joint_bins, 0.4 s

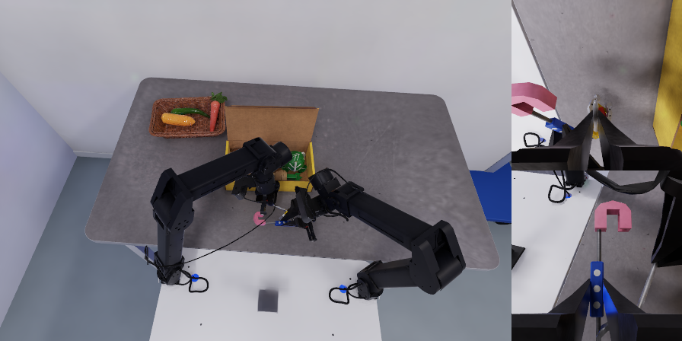R joints 35 79 46 -34 -45 -59, 161 -38 101, -20 73 -65, 97 25 -3, 14. L joints -49 107 91 -71 14 -132, 216 7 116, -16 -21 -96, 98 -11 -14, 5. Camera -160 45 957, 50 2 -86, 7 -100 2

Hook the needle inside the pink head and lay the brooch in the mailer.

128 128 128 129 128 129 0 104 117 126 123 99 66 0
